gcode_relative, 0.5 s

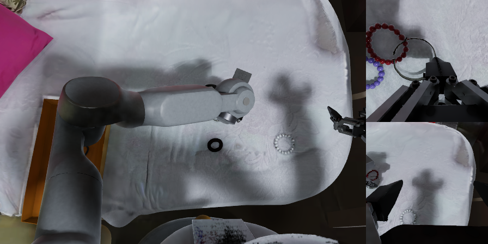R 415 -344 275, 78 19 -60, 24 -97 1, 98. L 465 -76 32, 19 -8 -98, -41 -91 0, 2. Camera 100 64 1099, 31 0 -95, 0 -100 0

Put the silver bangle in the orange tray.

T2 G91 G1 X-2.4 Y18.6 Z45.5 A-0.1 B-0.2 C0.0 S0.0
